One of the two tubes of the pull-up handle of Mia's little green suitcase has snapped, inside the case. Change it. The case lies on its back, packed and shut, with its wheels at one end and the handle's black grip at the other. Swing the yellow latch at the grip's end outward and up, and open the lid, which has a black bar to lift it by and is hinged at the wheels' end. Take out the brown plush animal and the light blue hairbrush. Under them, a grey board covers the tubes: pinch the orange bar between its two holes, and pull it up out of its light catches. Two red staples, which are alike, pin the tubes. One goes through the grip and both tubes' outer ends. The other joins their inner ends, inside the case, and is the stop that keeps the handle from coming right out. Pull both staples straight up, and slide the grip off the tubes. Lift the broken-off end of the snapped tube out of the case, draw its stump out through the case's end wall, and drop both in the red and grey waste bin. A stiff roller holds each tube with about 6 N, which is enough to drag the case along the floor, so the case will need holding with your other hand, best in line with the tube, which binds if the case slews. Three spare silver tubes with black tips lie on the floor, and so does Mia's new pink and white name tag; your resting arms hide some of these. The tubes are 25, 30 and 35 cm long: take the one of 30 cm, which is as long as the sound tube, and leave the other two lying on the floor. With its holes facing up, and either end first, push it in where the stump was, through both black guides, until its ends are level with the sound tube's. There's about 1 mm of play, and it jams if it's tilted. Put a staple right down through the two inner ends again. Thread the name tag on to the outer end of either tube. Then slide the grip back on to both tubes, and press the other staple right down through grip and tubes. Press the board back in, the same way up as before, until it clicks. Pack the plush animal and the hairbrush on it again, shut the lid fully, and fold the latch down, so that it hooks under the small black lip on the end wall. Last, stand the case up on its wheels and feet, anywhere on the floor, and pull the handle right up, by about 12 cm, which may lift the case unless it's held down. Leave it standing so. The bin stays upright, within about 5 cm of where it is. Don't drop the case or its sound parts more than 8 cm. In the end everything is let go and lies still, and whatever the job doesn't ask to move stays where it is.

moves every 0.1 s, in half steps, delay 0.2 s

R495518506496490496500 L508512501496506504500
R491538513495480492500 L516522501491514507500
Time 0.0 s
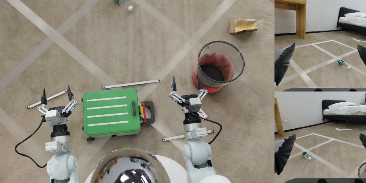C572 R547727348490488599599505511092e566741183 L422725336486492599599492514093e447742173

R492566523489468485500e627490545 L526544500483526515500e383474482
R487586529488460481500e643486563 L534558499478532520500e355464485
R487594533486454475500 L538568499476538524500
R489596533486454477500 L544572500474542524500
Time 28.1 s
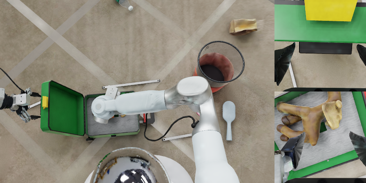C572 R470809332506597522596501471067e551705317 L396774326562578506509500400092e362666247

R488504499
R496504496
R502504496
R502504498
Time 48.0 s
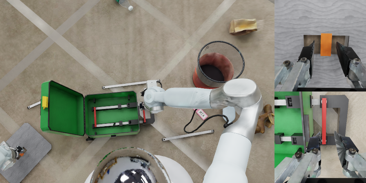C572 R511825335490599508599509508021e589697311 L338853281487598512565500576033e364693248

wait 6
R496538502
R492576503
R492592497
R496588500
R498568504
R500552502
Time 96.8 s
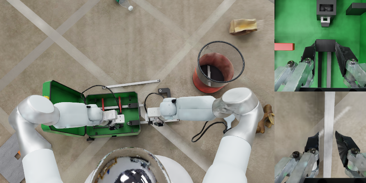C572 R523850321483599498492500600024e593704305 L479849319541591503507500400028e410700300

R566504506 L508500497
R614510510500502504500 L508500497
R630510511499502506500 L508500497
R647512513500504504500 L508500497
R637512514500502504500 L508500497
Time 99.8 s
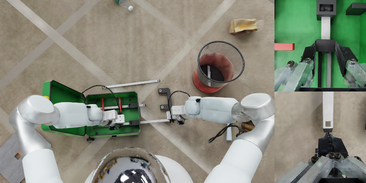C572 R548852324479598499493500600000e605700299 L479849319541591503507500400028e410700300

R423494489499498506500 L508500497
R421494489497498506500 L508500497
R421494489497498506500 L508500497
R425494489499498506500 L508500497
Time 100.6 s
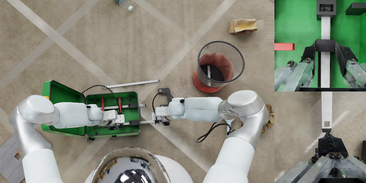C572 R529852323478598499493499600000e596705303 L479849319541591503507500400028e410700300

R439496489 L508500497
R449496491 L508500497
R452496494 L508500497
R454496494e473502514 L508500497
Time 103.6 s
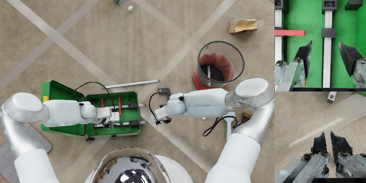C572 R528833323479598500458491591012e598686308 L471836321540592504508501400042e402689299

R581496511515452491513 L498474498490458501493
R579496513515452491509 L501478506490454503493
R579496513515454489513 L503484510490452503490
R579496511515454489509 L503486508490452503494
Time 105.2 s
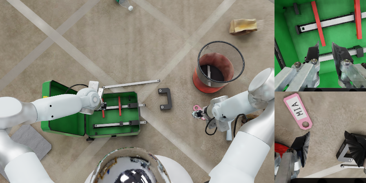C572 R581828329484597519408492462053e600664308 L452824338504599512599498488019e393686293

R545494514510478497500 L510498505498484500500
R531496511506486499500 L510498505498488500500
R525498510506488499500 L514500499498494498500
R525498508506488497500e532502475 L514500499
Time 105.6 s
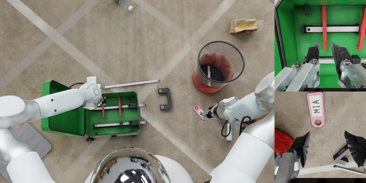C572 R590827330482596522418498442053e604663305 L450823341499600509600501505019e395687294

R518500506504494498500e532502475 L514502495
R511498507 L514500495
R505498508 L514500495
R506500505 L514500495
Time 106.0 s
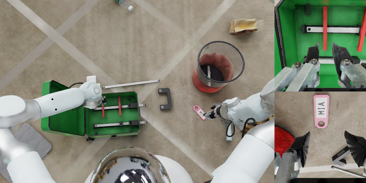C572 R593827330482596523422500437053e607663302 L450823341499600509600501507019e395688295

R506500505 L516500495
R506498505 L516500495
R508500505 L512500497
R508500505 L512500497
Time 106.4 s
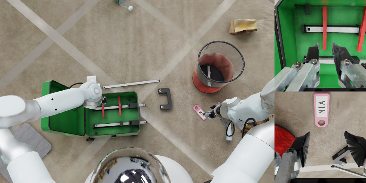C572 R593827331482596523422500437053e607663302 L450823341499600509600501507019e395688295

R508500505 L512500497
R506500503 L512500497
R506500503 L512500497
R506500501 L510500497
R504500500 L506500499
R504500500
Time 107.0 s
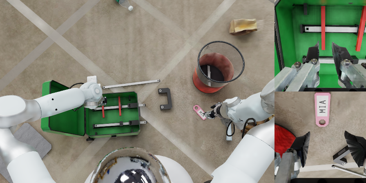C572 R593827331482595523422500437053e607663302 L451823341499600509600500507019e395688295

R504500500
R504500500
R504500500
R504500500
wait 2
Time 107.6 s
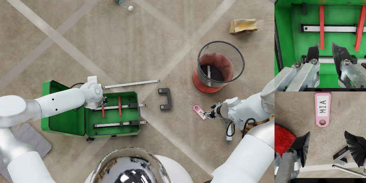C572 R594827331482595524422500438053e607664302 L452823341500600509600500507019e396688295

hold
R497528510 L498528504502498500500
R492556517 L497556508
R484586525 L493580509502496502500
R481600530 L489588515504494502500
R484588527 L487574511504494502500
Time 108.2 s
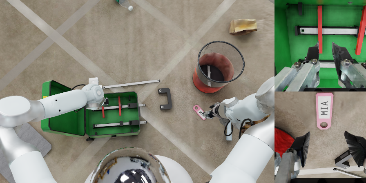C572 R593834333482595524422501438053e605671304 L453830342501599510600499507019e398692295

R488568521 L485556507
R492548517 L491540507
R491538513 L494536503
R495524508 L492522501500500502481
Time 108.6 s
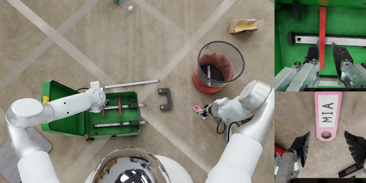C572 R590849338482595524422501438053e600686307 L452843343500599512599499510019e403701296

R496514504 L494510499500500502481
R496510504 L494502499500500502488
R494512503 L496500500500500500492
R494508499498500500460 L494476499500500500492
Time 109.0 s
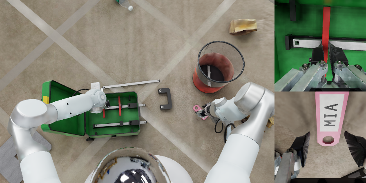C572 R590854339482595524422501438053e598691307 L452847344499599512599499510009e405704296

R498504498498500500460 L494450499500500502492
R500496498498500500460 L485450489
R500498498500500500464 L480466472500504500492
R498472498500500500464 L464492453496506500492
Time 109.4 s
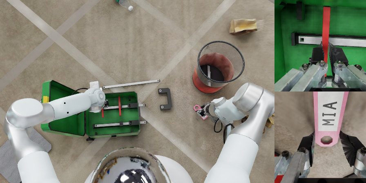C572 R589855339482595524422501437037e597691307 L451841343499599512599500511009e402700296

R498446498500500500463 L462504451496504500492
R492430499 L462510451496504500492
R482432494 L466510455
R465452487487516509490 L478506472
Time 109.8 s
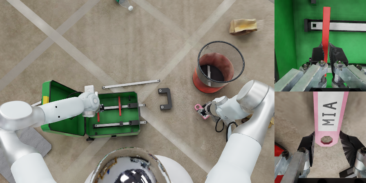C572 R589848339482595524422501437037e599686307 L445840335500599510600500508009e396697292

R455470484476532518490 L493504487
R443482485474538522490
R439488487474538522490
R433492484474538524490
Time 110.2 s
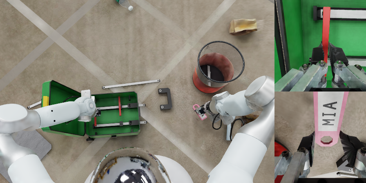C572 R583839336478596516414489450037e602677307 L441841331500600509600500507009e393696290

R435494484474540524490
R435496480472540522490
R435494480472538522490
R433494482474538522490
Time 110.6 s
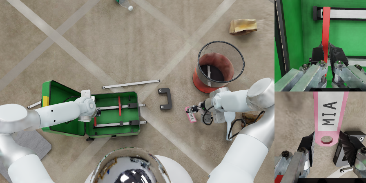C572 R570838332466594506407467481037e604679305 L441841331500600509600500507009e393696290

R437496480474540522490
R436496478472540524490
R435494480472538524490
R435494482472538522490
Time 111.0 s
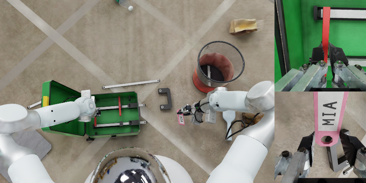C572 R557836328452588499413453515037e605683304 L441841331500600509600500507009e393696290

R435494480472538522490
R438496476472538522490
R440498479472540522490
R439502481472540522490
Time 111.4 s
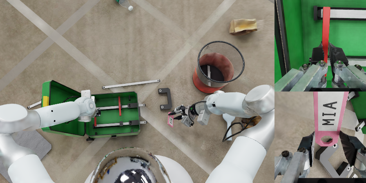C572 R543835324438579498430447548037e605689302 L441841331500600509600500507009e393696290

R441506481472538522490
R441518483472538522490
R441526485472538522490
R445538487474536522490
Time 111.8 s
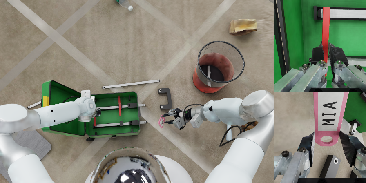C572 R531835322427568503457450575037e605697300 L441841331500600509600500507009e393696290

R449546491474536522490
R462540497479530516490e485568471
R474530498485520511490e494550471
R488510505493512505490
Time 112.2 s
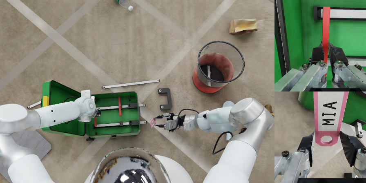C572 R521842320419558511485462591037e601709297 L441841331500600509600500507009e393696290

R494502503
R496498504
hold
hold
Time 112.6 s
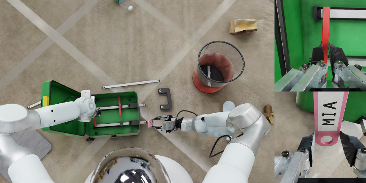C572 R519844320418556514493466594037e600715294 L441841331500600509600500507009e393696290

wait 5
L500502500
L498506498
L498512498
L498514498
L500514500
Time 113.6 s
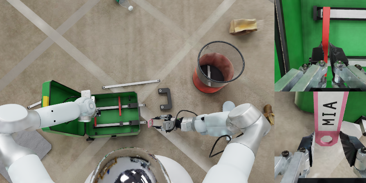C572 R518844320418556514493466594037e600715294 L441841331500600510600500507009e393697290

L498514500
L498518500
L498520498
L500520500
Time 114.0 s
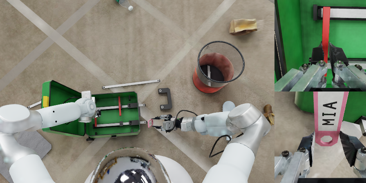C572 R518844320418556514493466594037e600715294 L441844330500600510600500507009e394699290

L500520500
L500514500
L500510498
L500506498
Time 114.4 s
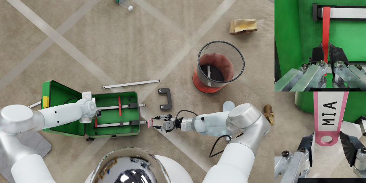C572 R518844320418556514493466594037e600715294 L441847331500600509600500507010e395700291

L500502498
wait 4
R490502501
R480504502
R474506502
R474508502
R480506498e503514488
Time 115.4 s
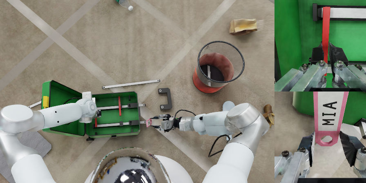C572 R516844321418556515493466594037e599716295 L441847331500600509600500507009e395700291

R482504496e507512485
R486502497
R484502499
R480500500
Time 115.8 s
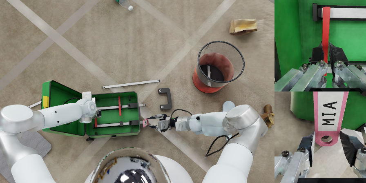C572 R512845321418556514493466594037e599717294 L441847331500600509600500507009e395700291

R474500502
R474500502e501510490
R476500500e503512488
R474498502
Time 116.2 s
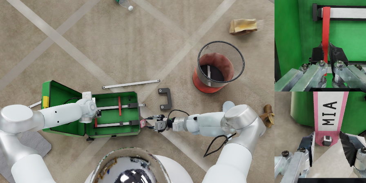C572 R508846320418556514492466594038e598718294 L441847331500600510600500507009e395700291

R468496501
R472496500
R478496500 L502502498
R484496499500500502517 L504502498
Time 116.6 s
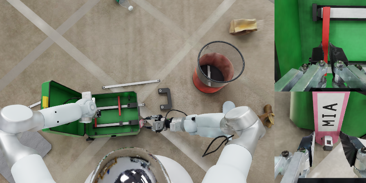C572 R505846320419557514493466594038e598719293 L441847331499600510600500507009e395700291

R486496499500500502517 L504502498
R488496499500500502515 L504502498
R500500500500500500507 L504502498
L504502498
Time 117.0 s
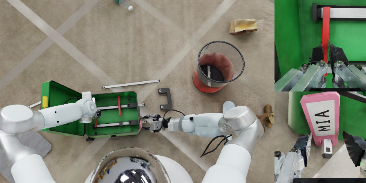C572 R503845320418556514493466594050e597720293 L441847331499600510600500507009e395700291

L504502498
L502502498
L504502498
R527482494 L504502498
R553466491 L504502498
R566460502496510498500 L504502498
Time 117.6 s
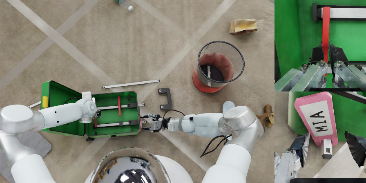C572 R503845320418556514493466594054e598719293 L441847331499600510600500507009e395700291

R555462511490518495500e561458473 L504502498
R539470515483530492496e555460473 L504502498
R530474525477542490500 L504502498
R522474522475542490494 L504502498
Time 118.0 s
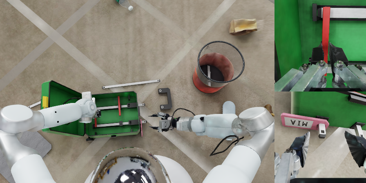C572 R516839322422559520502471596053e608711289 L441847331499600510600500507009e395700291

R522472526475542490500 L504502498
R523474530477542490495 L504502498
R521472530477542490500 L504502498
R523474530477542488494 L504502498
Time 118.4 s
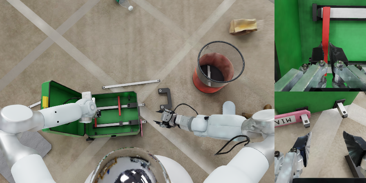C572 R523835328436570531531487594048e615704286 L441847331499600510600500507009e395700291

R523474532477542488500 L504502498
R523474532477542490494 L504502498
R525474534477542490500 L504502498
R527474536477542488495 L502502498
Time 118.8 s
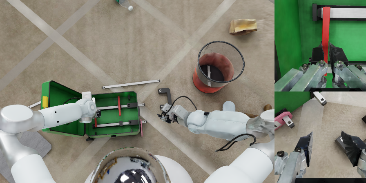C572 R530832335454582535558498581042e618700285 L441847331499600510600500507009e395700291

R525474538477542488500 L504502498
R523474538477540488500 L504502498
R525476538479540488500 L502502498
R529476541479542488500 L504502498
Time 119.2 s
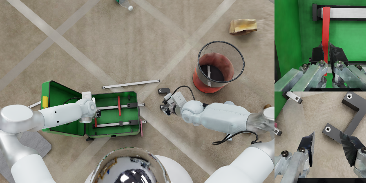C572 R537828341472591530581505558038e618698286 L441847331499600510600500507009e395700291

R531478539477542486500 L504502498
R529478541479540486500 L504502498
R526478542481538488500e466484543 L504502498
R521486530487526493500e473480538 L504502498
